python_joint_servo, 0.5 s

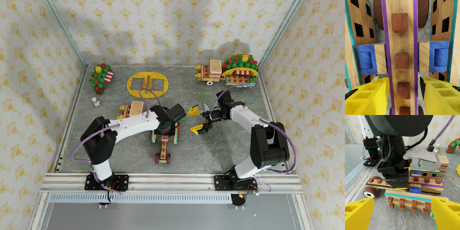R joints 11 89 52 -37 -75 -73, 245 -94 168, -12 96 -25, 99 12 -2, 74. L joints -51 102 75 -54 -11 -50, 235 32 86, 25 -1 -97, -6 -100 -1, 40. Camera -165 3 954, 49 -1 -87, 0 -100 1
right.servo_j([0.184, 1.557, 0.911, -0.646, -1.302, -1.272])
right.gripper.move(0.074)
left.servo_j([-0.889, 1.784, 1.310, -0.938, -0.197, -0.873])
left.gripper.move(0.040)

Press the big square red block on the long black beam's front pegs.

right.gripper.move(0.073)
left.servo_j([-0.886, 1.720, 1.476, -1.175, -0.192, -0.869])
